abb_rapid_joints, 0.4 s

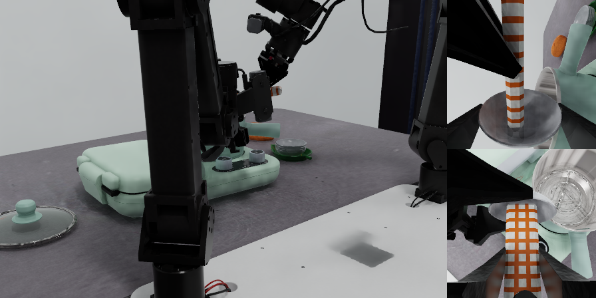R joints 48 82 79 -57 3 3, 246 -52 212, 37 33 -87, 69 -73 1, 33. L joints -50 87 27 60 -4 82, 283 -12 192, 69 -73 -2, -14 -10 -98, 78. Camera -440 593 361, 75 -61 -27, -63 -78 0
T_ROB_R: MoveAbsJ [48.0,81.7,79.4,-57.2,3.1,2.9], vmax, fine, tool0;
T_ROB_R: g_MoveTo 33.4;
T_ROB_L: MoveAbsJ [-50.1,87.2,27.3,60.3,-4.1,82.0], vmax, fine, tool0;
T_ROB_L: g_MoveTo 77.6;

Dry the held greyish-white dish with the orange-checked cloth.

T_ROB_R: MoveAbsJ [47.4,79.9,77.6,-56.9,2.3,2.1], vmax, fine, tool0;
T_ROB_R: g_MoveTo 21.3;
T_ROB_L: MoveAbsJ [-50.0,86.9,27.3,59.9,-4.7,81.9], vmax, fine, tool0;
T_ROB_L: g_MoveTo 65.1;
